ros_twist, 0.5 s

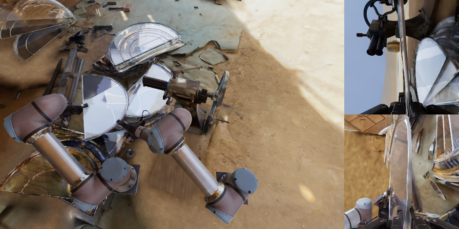R 355 415 264, 42 88 -24, -11 -21 -97, 12. L 471 682 253, 54 -84 -7, -4 6 -100, 6. Camera -185 34 1357, 50 2 -87, 8 -100 2

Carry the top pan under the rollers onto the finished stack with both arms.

right_twist: {linear: {x: -0.001, y: 0.062, z: 0.004}, angular: {x: 0.00, y: 0.00, z: 0.15}}
right_gripper: {position: 0.000}
left_twist: {linear: {x: -0.042, y: 0.075, z: 0.004}, angular: {x: 0.01, y: -0.01, z: 0.15}}
left_gripper: {position: 0.000}
